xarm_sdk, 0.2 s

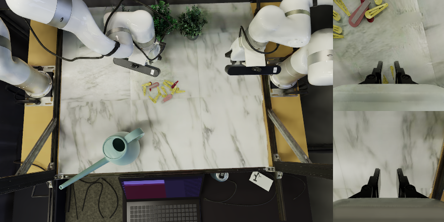R 31 -304 126, 0 0 -100, -1 -100 0, 25. L 80 53 51, 0 0 -100, 36 93 0, 18. Camera -310 -8 967, 17 -1 -98, -4 -100 0
right.set_servo_cartesian([31.0, -303.6, 126.1, 179.8, -0.1, -0.3])
right.set_gripper_position(239)
left.set_servo_cartesian([80.3, 53.4, 51.4, -180.0, 0.0, 158.9])
left.set_gripper_position(175)

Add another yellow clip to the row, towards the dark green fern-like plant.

right.set_servo_cartesian([30.9, -303.6, 126.1, 179.8, -0.1, -0.3])
right.set_gripper_position(232)
left.set_servo_cartesian([45.3, 53.5, 57.4, -180.0, 0.0, 133.3])
left.set_gripper_position(166)
